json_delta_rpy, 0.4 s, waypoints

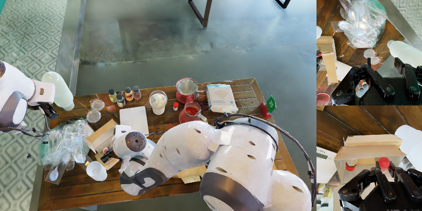R 360 226 105, 20 45 -87, -69 69 20, 25. L 483 419 322, 24 6 -97, 72 66 22, 58. Camera 44 9 1053, 50 -2 -87, -7 -100 -2

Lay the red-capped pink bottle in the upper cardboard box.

{"right": {"position": {"x": 2.1, "y": 7.9, "z": -13.5}, "rotation": {"roll": 0.3, "pitch": -0.1, "yaw": 0.1}, "grip": 0.00}, "left": {"position": {"x": -0.1, "y": 0.1, "z": -0.1}, "rotation": {"roll": 0.1, "pitch": 0.0, "yaw": 0.0}}}
